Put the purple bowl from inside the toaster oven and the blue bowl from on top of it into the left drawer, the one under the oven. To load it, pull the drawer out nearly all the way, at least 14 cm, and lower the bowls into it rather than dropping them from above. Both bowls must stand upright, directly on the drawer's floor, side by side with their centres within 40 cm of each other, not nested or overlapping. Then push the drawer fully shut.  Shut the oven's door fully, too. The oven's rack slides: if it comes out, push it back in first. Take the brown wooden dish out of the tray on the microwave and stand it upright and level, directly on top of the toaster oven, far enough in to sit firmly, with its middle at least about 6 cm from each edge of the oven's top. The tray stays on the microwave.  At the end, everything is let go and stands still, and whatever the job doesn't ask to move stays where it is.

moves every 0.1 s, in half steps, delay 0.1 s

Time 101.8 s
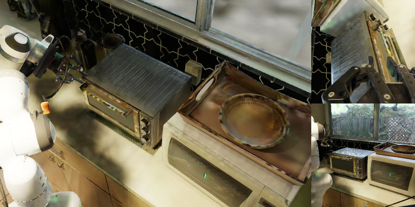C548 R426738499581558487443569456033e396694392

R548506446505500511500
R562504444505502511500
R548506452505500511500
R552504451505500511500
R554504451507500511500
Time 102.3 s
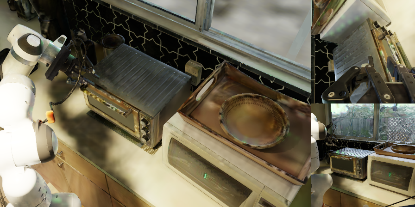C548 R438736493579560487440570460033e400692383

R562502448507500509500
R547506456505498509500
R551504455507498507500
R555502455507498507500
R565500452507500507500
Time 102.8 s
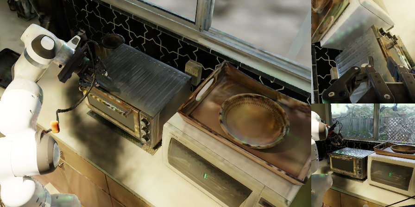C548 R451734487576563488437569465033e402692376

R549502460507498505500
R551502459507498505500
R553500459507498505500
R563500456509500507500
R550502464507500505500
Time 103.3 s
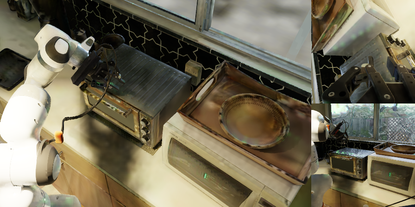C548 R465731481575566488434569470033e404692370

R552500461507500505500
R554500463507498505500
R562500462509498507500
R546502466507498505500
R550502466507498505500
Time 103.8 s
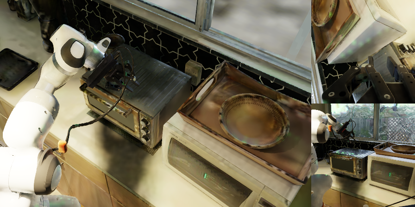C548 R479729476573568489432569476033e405692366

R552500465507498505500
R560500464509500507500
R545502470507500505500
R549498470509500505500
R551496473509500505500
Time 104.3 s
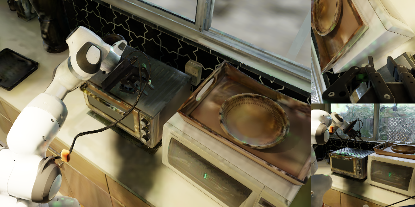C548 R493727469571569490430569481033e407692363

R563492472509500507500
R548494478507498505500
R552496477509500507500
R554498479509500507500
R562500476511500509500
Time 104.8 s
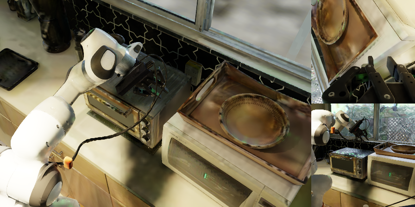C548 R506724463570570491429569485033e408693362

R546504484509500509500
R548508484509500509500
R553512487509500511500
R563514486511502511500
R549514492509502511500
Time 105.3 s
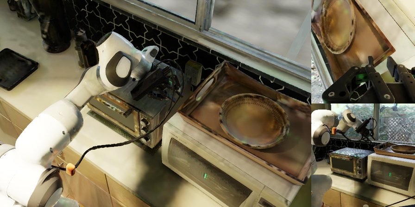C548 R520723457569572493428569490033e409693361

R551516492509502511500
R555518491509502511500
R565520488511502511500
R551518492509502509500
R549520492509502509500
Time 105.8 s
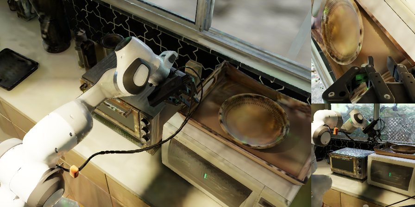C548 R533724451567574493426567495033e411693364

R544520497509500509500
R544522499511500509500
R540522499509500509500
R532520502509500507500
R523518507509500507500
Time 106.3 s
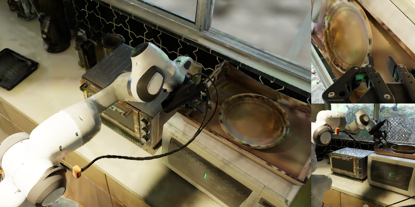C548 R544726446566575495425566499033e413693368

R517516510507500507500
R511516511507500507500
R511514511507498507500
R509516511507498507500
R509516509507498507500
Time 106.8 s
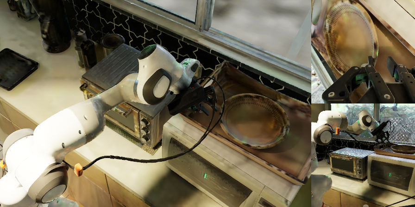C548 R548727445565576495424565501033e415693371

R507516509507498507500
R501514512507498505500
R498512514507498505500
R494512517507498505500
R492512517507498505500
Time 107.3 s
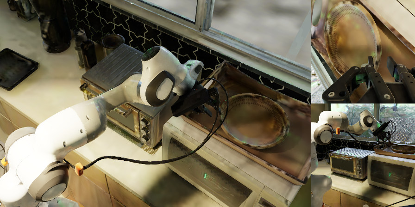C548 R551728444565576495424565501033e415693372

R492512515507498507500
R492512515507498507500
R492512515507498507500
R492512515507498505500
R490512515505498505500
R492512513505498505500
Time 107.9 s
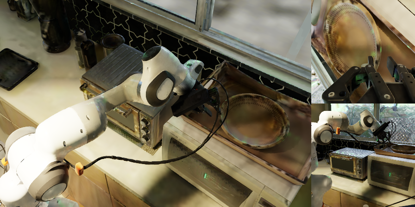C548 R551728444565576496424565502033e415693372

R491510511505498505500
R493510511504498503500
R493508509
R493508509
R493508509
R493508509
R493508509
R493508509
R493508509
R493508509
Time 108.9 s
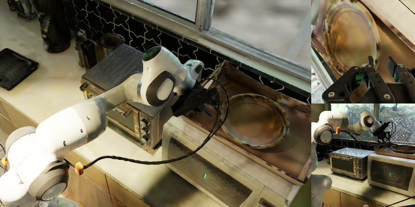C548 R551728445564577497423564502033e415693373

R493508507
R495506505
R494504503
R496504500
R496504500
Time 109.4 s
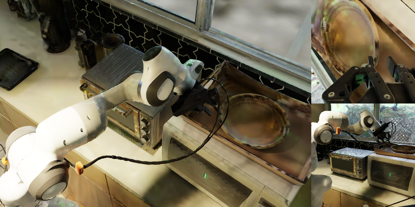C548 R550729445564577497423564503033e415693373

R496504500
R496504500
R496504500
R496504500
R496504500
R496502500
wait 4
R512514497
R524530497
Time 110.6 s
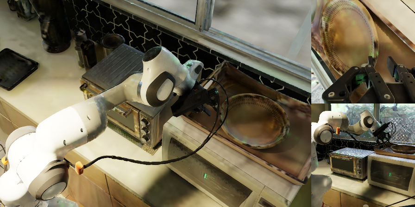C548 R550730446563577498423563503033e415693373

R534542496
R542546495
R542542497
R538534497
R530522500
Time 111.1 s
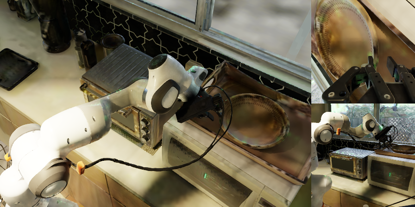C548 R554737445563578499422563503033e416693375

R526516501
R524514501
R524514499
R524514499
R524514497
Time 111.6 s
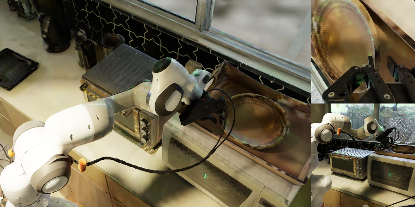C548 R557740445563578499422563503033e417694378

R524514499
R520510500
R516506500
R512502501
R510500501
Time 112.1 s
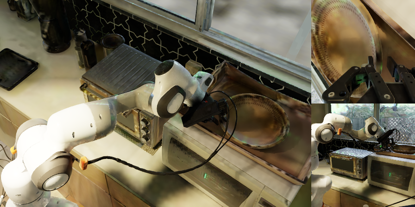C548 R559742445563578499422563503033e418694380

R508498501
R508496501
R508496501
R506496501
R506496501
R504494503
R504494503
R504494503
R504494503
R504494503
R504496501
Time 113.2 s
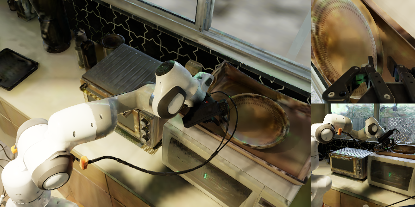C548 R560743444563578499422563503033e418694381

R504496501
hold
hold
hold
hold
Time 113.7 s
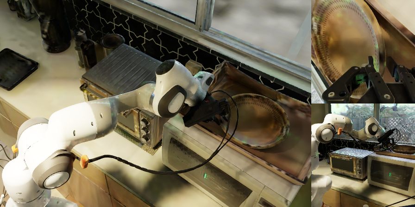C548 R560742445564577498423564503033e418694382

hold
R498500500500500502467
R498502498500502502467
R498502498498502500470
R498502498498502500480
R498502498498502500486
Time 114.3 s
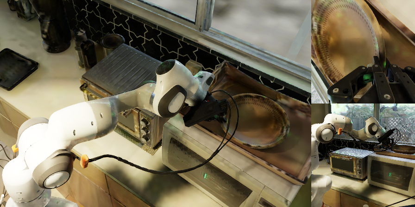C548 R560742445563577498423563503014e418694382

R498502498498502500487
R498502498498502500487
R498502498
R498502498
R498502496
R498502496
R498486496
R498468496
R494438499
R490416503
R487394512501498496490
R486382516503496494490
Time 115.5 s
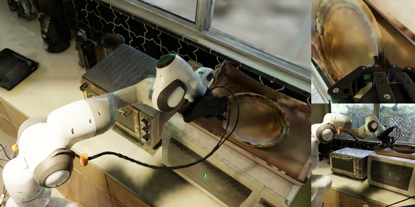C548 R559736445562578495422563503013e418694383

R488392514503496494490
R487406510503496494490
R493432505503496496490
R494454501
R498468498
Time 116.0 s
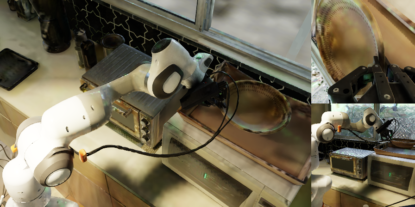C548 R558723447564577496424564503013e418694383

R498472498
R498474498
R498472498
R498472498
R498472500
R498472500
R498472500
R498472500
R498472500
R498476498
R498482496
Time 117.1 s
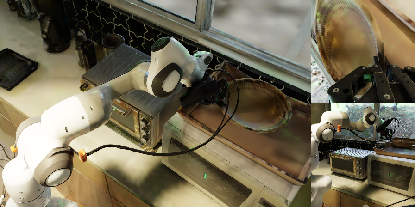C548 R557721447565576496424565503013e418694383

R500492496
R501498496
hold
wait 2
R481506512
R463508529
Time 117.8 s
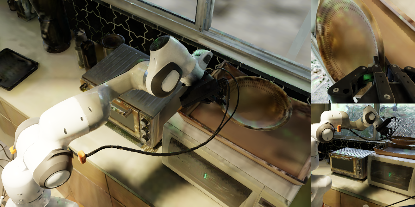C548 R557719447565576498424565503013e417694382

R441510544
R428512551
R420512552
R418512553
R418510551
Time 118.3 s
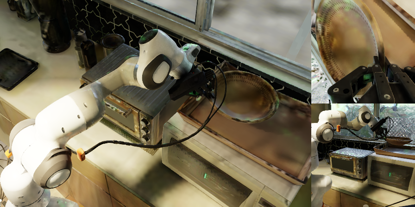C548 R546720457564577498423564502013e416694381

R419508548501504494490
R439506532501504494490
R440506534501504494490
R438506534
R429506541
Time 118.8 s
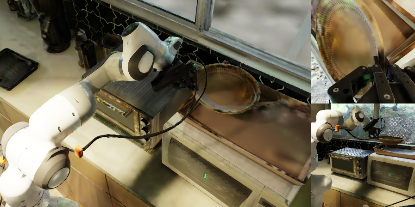C548 R533721467564576499424564502013e413693379

R442504533
R440504538
R440504538499504494490
R433504543499504494490
R446502533499504494490
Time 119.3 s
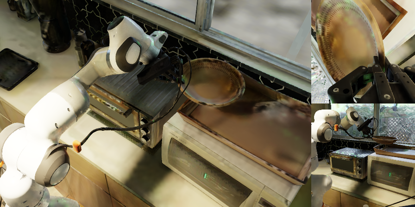C548 R521721476564577499423564502013e411693379

R446500537501504492490
R444500539501504492490
R439500544499504492490
R450500534499504492490
R450498538499506492490
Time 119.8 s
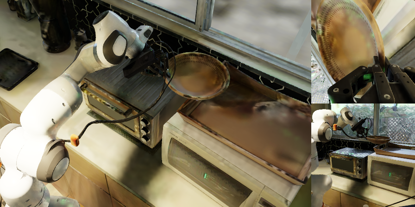C548 R508722485564577500423564502013e410693381

R449498545499506492490
R444496551499506490490
R459496543499506490490
R458494548499506490490
R456494550499508490490
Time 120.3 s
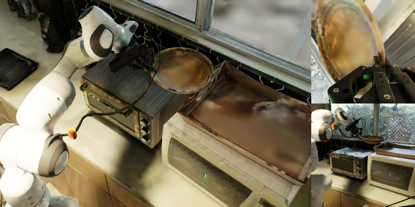C548 R495723494564577501423564502013e408693383

R449492557499508490490
R460492547499506490490
R456496552499506490490
R454500552499508490490
R447502557499508490490
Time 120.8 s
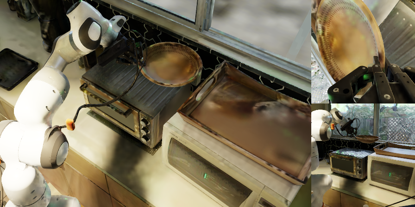C548 R484723502564577501423564502013e407693388

R458502548499508490490
R456510550499506490490
R456518552499506490490
R450524555499506490490
R463520545499508492490
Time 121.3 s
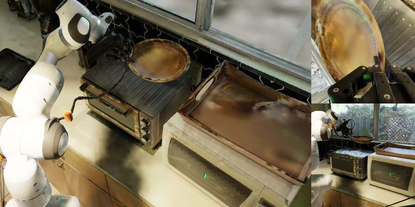C548 R473726511565576501424565501013e405695395

R463530543501508492490
R465540543501508492490
R461552543501506492490
R470542534501506492490
R470550534501506492490
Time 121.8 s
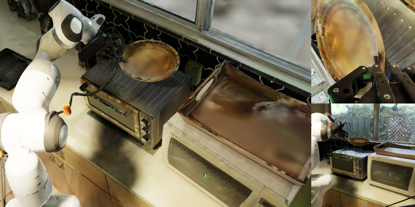C548 R463733519565576500424565502013e403697401

R472558534501504492490
R472564534501504492490
R477556529503504492490
R485554524503502492490
R490550519503502492490
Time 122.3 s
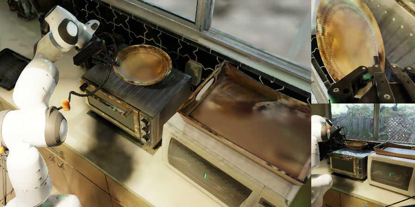C548 R456744524565576498424565502013e402699406

R496544515503502492490
R497540510503502492490
R499532508505502491490
R501526506505502491490
R504522503505500491490
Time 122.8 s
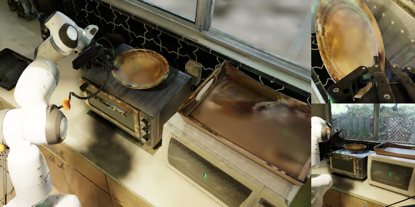C548 R454752527565576498424565502013e401700408

R506520503503500492490
R506522503503500492490
R508522501503502492490
R508520503503502492490
R508516503503502492490
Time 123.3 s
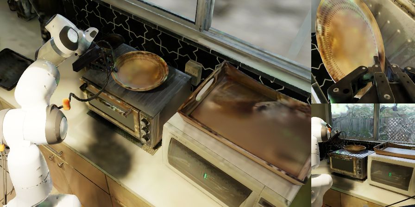C548 R453755527565576498424565502013e401700408

R508516501503500492490
R508514501503500492490
R508514501503500492490
R508514501503500492490
R508514501503500492490
R508514501503500492490
R508514499503502492490
R508514499503502492490
R506510499501500494490
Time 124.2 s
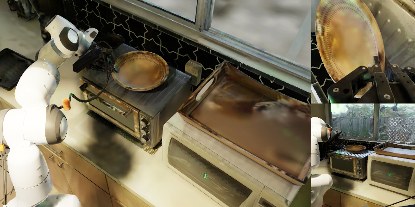C548 R454756527566575498425566503013e401700408

R504508498
R504508498
R504508498
R504508498
R504508498
R504506498
R504504498
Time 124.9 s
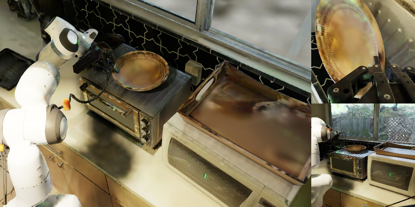C548 R454756527567574499426567503013e401700408

R502502498
R504502498
R504502498
R504502498
R502502498
R502502498
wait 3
R502502498500502500532
R502502498500502500532
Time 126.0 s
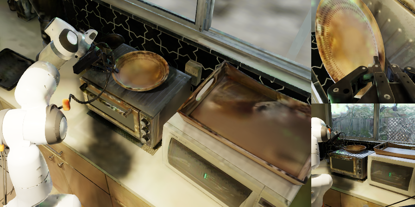C548 R454757528567574499426567503013e401700408

R502502498500502500532
R500502498500500500522
R498500498500500500513
R496500499
R496500499
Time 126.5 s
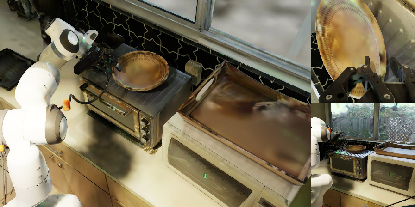C548 R455757527568573499427568504045e401700408

R496500499
R496500499
R496500499
R496500499
R498500498
hold
R486486498
R473472497
R457448497
R445428497
R441406499
R442392501
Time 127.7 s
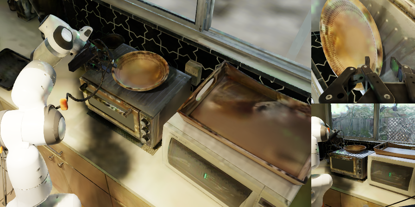C548 R449750527568573500427568504045e400699407

R450392504
R458398505494500503500
R469418508494500503500
R475438511492500503500
R484468514492500503500
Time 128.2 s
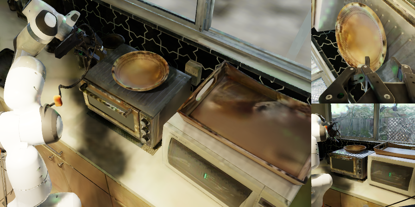C548 R441730526569573501427568506045e398699407

R490490515492500503500
R492504515492500503500
R494506513492500503500
R493506511492500503500
R493504509492500503500
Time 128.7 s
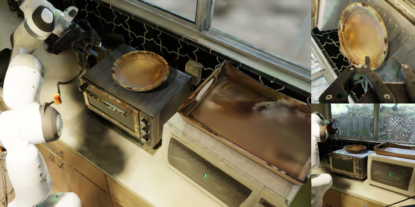C548 R440727526569573501428569506045e397700408

R495502509492500503500
R495502509492500503500
R495502509495500505500
R493502509495498505500
R493504509495498505500
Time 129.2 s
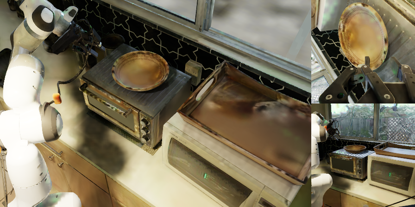C548 R440727526569573500428569506045e397700409

R495504509495498505500
R495504509495498505500
R495504509495498505500
R495504509495498505500
R495504509495498505500
R495506507495500505500
R495506507
R497504506
R499502504
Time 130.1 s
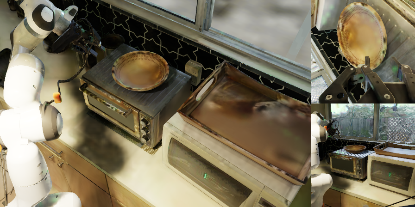C548 R439727527568573499427568504045e397701410

hold
hold
hold
hold
hold
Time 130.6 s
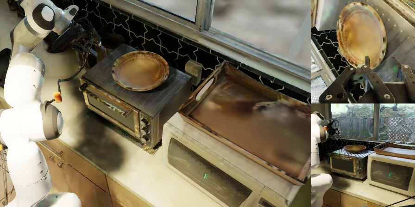C548 R439727528567574499426567504045e397702412

done
